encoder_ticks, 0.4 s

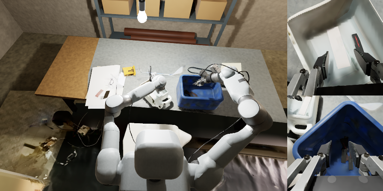R joints 71 51 -133 65 99 -21 -49, 662 -322 241, 39 38 -84, 70 -71 0, 35. L joints -25 -86 65 -55 -150 17 -73, 700 -2 87, 39 12 -91, 30 -95 0, 48. Camera -115 38 1240, 55 2 -84, 3 -100 -1
2854,2633,536,2790,3172,1811,1489,35,1759,1071,2790,1426,340,2237,1218,48

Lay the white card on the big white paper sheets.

2854,2633,536,2790,3172,1811,1489,35,1832,1036,2781,1526,408,2256,1280,48
